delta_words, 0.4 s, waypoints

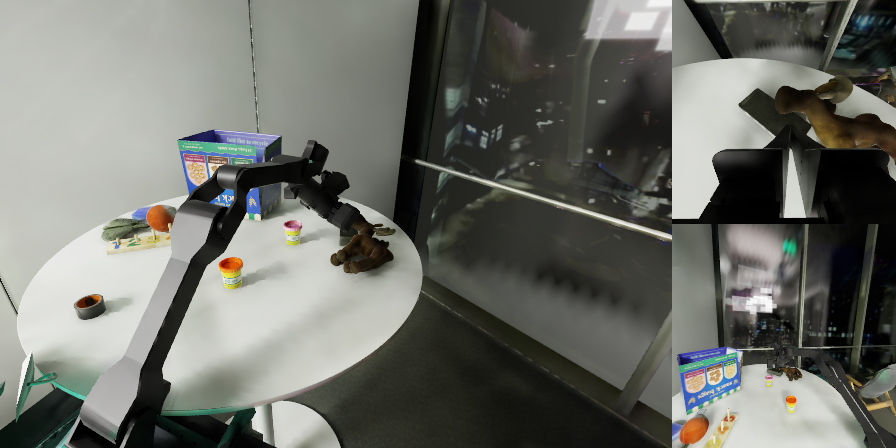R 32 380 792, 57 69 44, 61 1 -80, 0. Camera 452, 2 44 90, 100 -4 0

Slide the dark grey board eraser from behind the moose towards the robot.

R right 11 down 28 away 12 tipnear 1 tipleft 1
